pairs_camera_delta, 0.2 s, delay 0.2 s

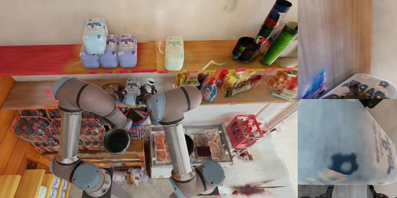R -63 -54 1307, -31 -28 91, 2 -96 -29, 52. L -192 -59 1302, 26 -29 92, 2 -95 -31, 0. Camera 1096, -1 -57 -82

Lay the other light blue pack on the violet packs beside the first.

R: position x=-1 y=+5 z=-50 rotation rx=-0.1 ry=-0.3 rz=-0.1 grip=+1 | L: position x=+7 y=+7 z=-51 rotation rx=-0.2 ry=+0.5 rz=+0.4 grip=-1
